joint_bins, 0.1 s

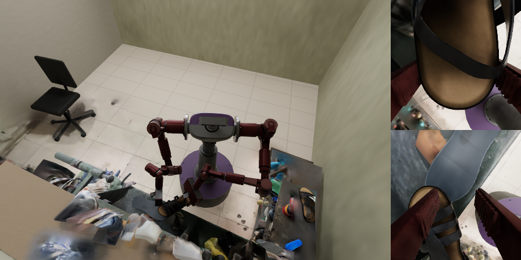R joints 155 -104 -79 -116 -36 135 49, 493 -333 136, 16 -13 -98, -98 -17 -14, 41. L joints -24 97 9 -95 -66 64 -47, 467 -148 93, 19 -37 -91, -88 -47 1, 69. Base. Camera 963 -58 1516, -62 -3 -79, -6 100 0

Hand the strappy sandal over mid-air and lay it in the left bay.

133 129 143 133 122 128 132 111 123 121 122 116 125 138 117 125 128 128 128
